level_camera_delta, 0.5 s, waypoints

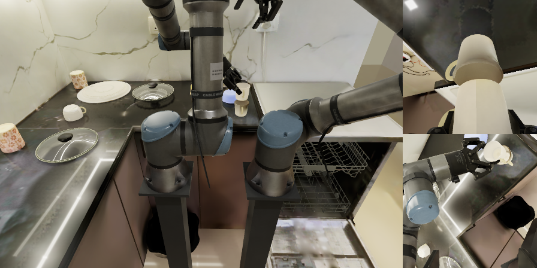R 134 122 805, -40 85 35, 57 53 -62, 87. L 175 454 1003, 63 72 -29, 41 1 91, 62. Camera 579, -1 57 82, 100 3 0

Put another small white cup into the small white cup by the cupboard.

L502504498500501499461
